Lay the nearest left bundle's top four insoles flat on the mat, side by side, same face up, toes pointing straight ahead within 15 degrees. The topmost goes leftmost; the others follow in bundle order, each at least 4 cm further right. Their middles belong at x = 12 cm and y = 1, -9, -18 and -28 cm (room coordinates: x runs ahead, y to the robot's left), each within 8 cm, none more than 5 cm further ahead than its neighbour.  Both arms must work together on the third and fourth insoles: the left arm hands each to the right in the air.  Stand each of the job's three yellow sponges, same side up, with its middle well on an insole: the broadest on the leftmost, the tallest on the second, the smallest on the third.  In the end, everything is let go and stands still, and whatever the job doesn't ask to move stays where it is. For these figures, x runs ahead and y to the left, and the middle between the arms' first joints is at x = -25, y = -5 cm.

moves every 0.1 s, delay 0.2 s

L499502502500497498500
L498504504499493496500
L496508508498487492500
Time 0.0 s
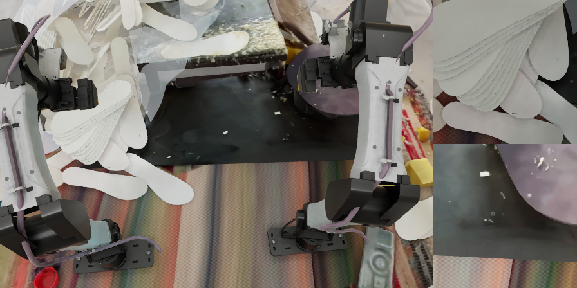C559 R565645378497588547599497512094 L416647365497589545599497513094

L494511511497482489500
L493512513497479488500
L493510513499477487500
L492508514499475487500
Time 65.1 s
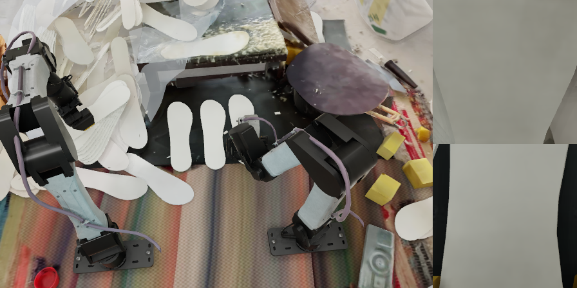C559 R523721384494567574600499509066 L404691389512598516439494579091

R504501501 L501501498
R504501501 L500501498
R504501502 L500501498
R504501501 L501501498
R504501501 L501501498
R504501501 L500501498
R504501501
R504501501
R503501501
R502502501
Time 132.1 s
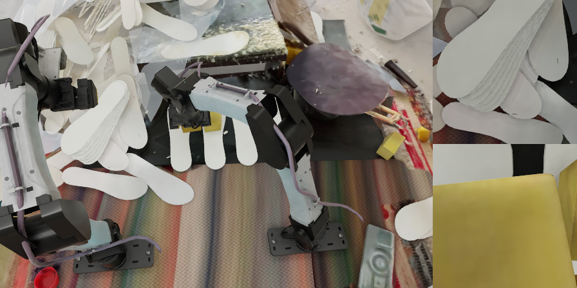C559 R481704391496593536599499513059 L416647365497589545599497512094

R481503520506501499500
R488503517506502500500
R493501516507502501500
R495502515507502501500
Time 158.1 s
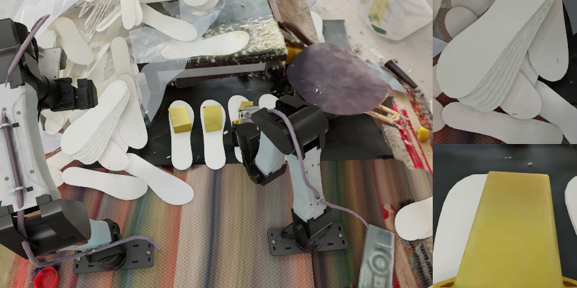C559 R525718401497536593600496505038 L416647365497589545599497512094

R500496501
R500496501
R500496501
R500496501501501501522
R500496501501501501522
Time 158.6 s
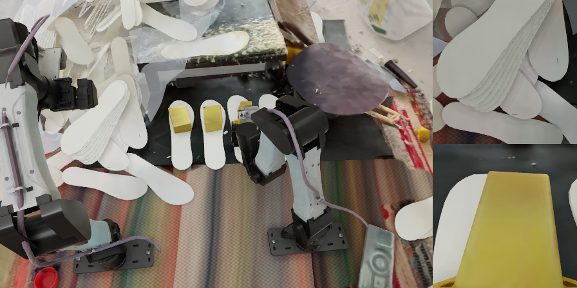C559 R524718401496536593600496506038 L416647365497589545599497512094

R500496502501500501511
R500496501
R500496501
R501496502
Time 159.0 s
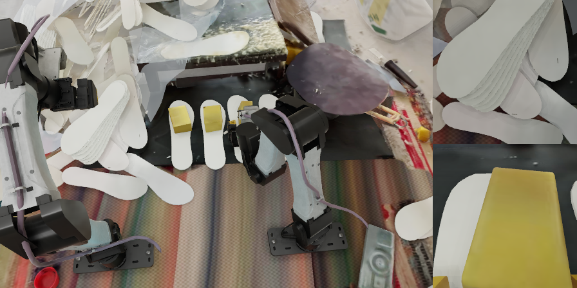C559 R524718401495537593600497506059 L416647365497589545599497512094

R500486503504501502500
R499476505506501504500
R500457503508501506500
R501439501509501508500
R510438487502501506500
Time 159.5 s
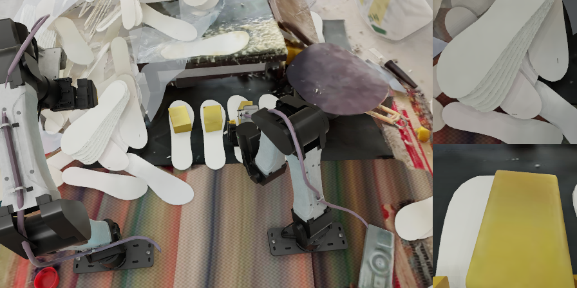C559 R523715402495535593600497507059 L416647365497589545599497512094

R519448472494501502500
R524456463489501501500
R524459463488502502500
R523461464487502502500
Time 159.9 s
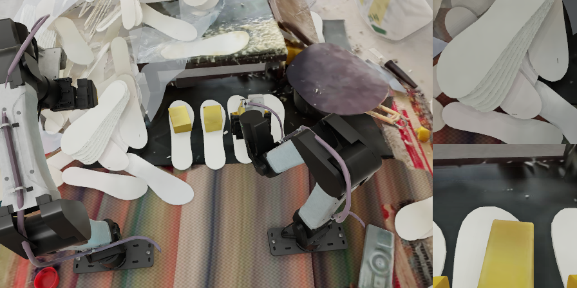C559 R527699394495544590600495508059 L416647365497589545599497512094

R519456469489502504500
R510460486497502506500
R503471500503503508500
R501487504502503505500
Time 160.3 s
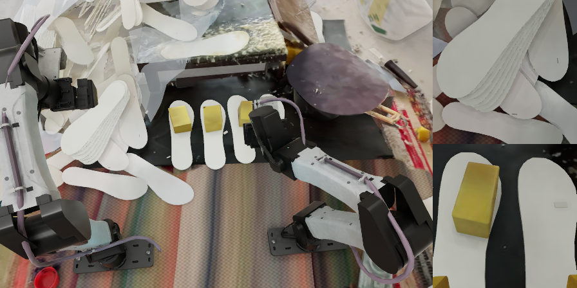C559 R534690380496560580599493510059 L416647365497589545599497512094

R503494502501503503500
R503493503502503503500
R503492504502503503500
R503492504502503503500
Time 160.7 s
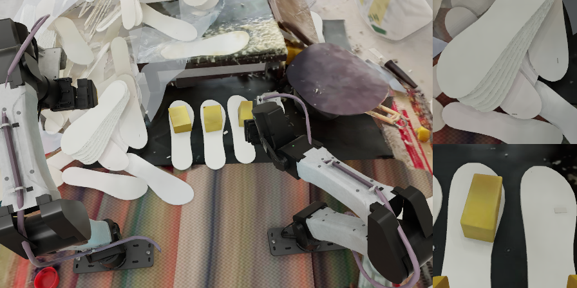C559 R534688380495560580599495510059 L416647365497589545599497512094

R503492504502503503500
R504492504502503503500
R504492504502504503500
R504492504503503503500
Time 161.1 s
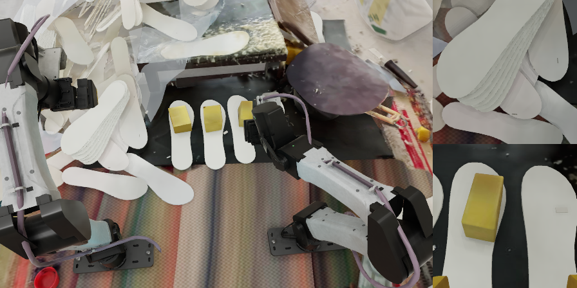C559 R534688380495560580599495511059 L416647365497589545599497512094

R504492504503503503500
R504492503502503503500
R504492503502503503500
R503492504503503503500
R504492504503504502500
R504492504503504502500
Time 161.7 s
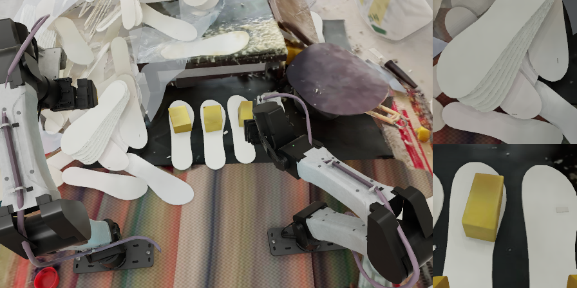C559 R534689380494560579599495511059 L416647365497589545599497512094

R504492504503504502500
R504492504503504502500
R504492504503504502500
R504492504503504502500
R504492503503503502500
R503492503502503502500
R503493503502502501500
R503494502
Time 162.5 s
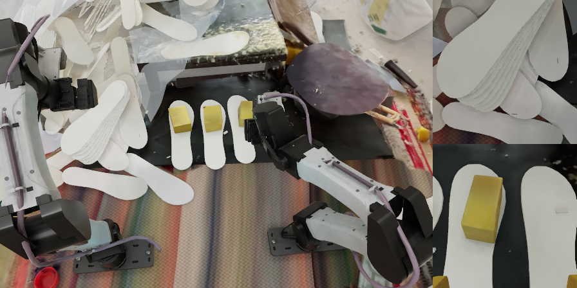C559 R534688381495560580600497509059 L416647365497589545599497512094

R504496501
R503497501
R503496501
R503497501
R503496501
R503497501
R503497501
R503497501
R503497501
R503496501
R503497501
R502497501
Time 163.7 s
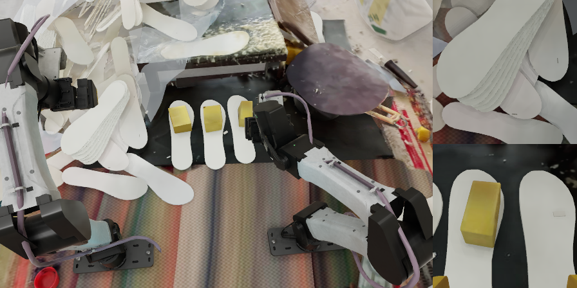C559 R534687381495559581600497508059 L416647365497589545599497512094

done
